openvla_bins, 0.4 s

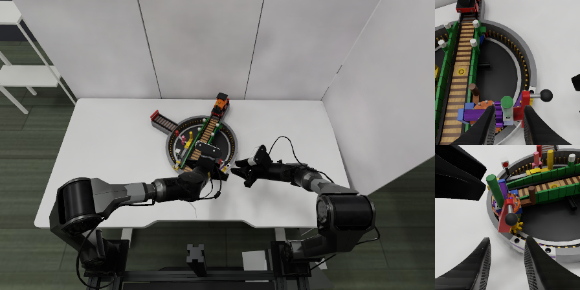R 68 79 879, -84 -4 54, 45 -63 64, 28. L -17 60 861, 25 -22 94, 92 36 -15, 23. Camera 939, 3 -51 -86

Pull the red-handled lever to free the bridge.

132 96 139 160 156 138 74 101 99 136 110 105 142 74
